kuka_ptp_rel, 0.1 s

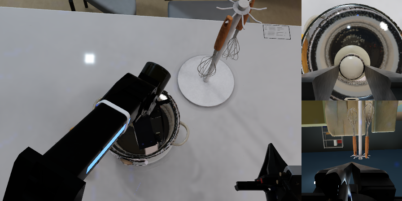R joints 0 1 2 -2 0 -1, 246 -254 337, 99 -3 -10, 3 100 4, 0. L joints -33 120 91 -50 -9 134, 382 39 203, 18 8 -98, 26 -97 -3, 43. Camera 146 7 914, 36 -1 -93, -4 -100 0

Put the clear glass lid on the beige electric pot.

L: PTP_REL {A1 -0.24, A2 -0.02, A3 -0.11, A4 0.10, A5 -0.07, A6 -0.10}
L: GRIP(0.0)
